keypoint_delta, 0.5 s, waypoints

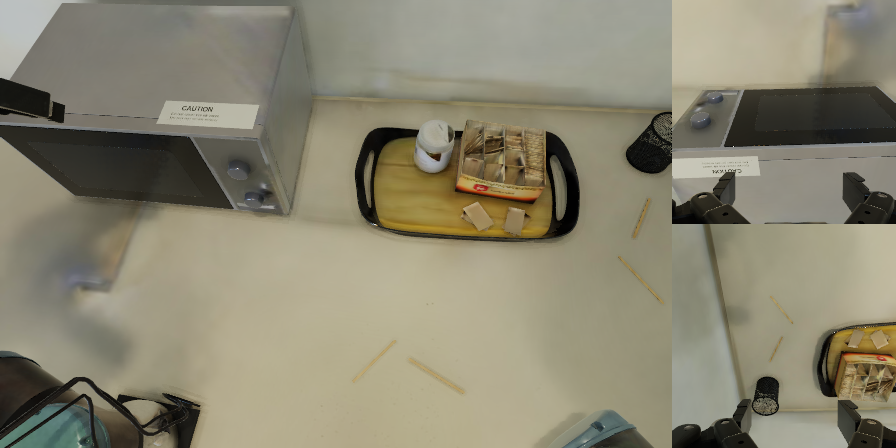R 498 357 193, 9 89 45, -98 1 18, 73. L -409 347 352, 7 87 48, -99 -1 17, 88. Camera 778, -7 89 46, 100 8 0

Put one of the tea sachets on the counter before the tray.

R404642644458524440519520440
